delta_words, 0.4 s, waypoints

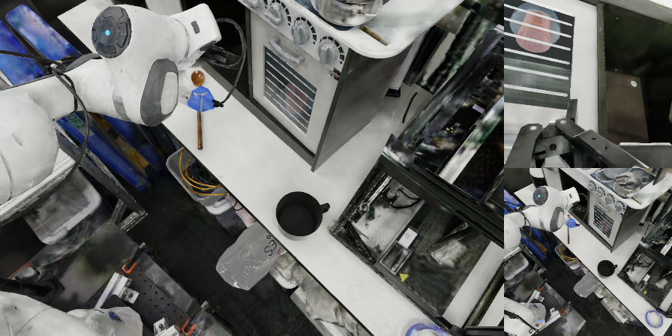R -90 559 570, 33 72 61, -88 0 48, 87. Camera 848, -3 90 44, 100 3 0

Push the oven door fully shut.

done
